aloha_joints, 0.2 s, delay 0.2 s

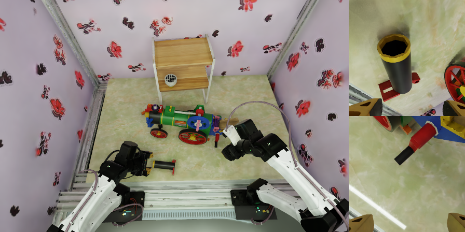R joints 29 55 55 -65 -1 -8, 185 -197 172, 34 23 -91, 61 -79 3, 60. L joints -26 37 26 -45 19 -103, 150 174 95, 33 -51 -79, 86 -17 48, 51. Camera -129 44 961, 53 1 -85, -1 -100 -2
[-0.462, 0.648, 0.453, -0.784, 0.332, -1.790, 0.55, 0.514, 0.957, 0.958, -1.139, -0.025, -0.144, 0.64]

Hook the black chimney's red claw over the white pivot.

[-0.476, 0.614, 0.389, -0.766, 0.371, -1.851, 0.55, 0.514, 0.957, 0.958, -1.136, -0.025, -0.144, 0.65]
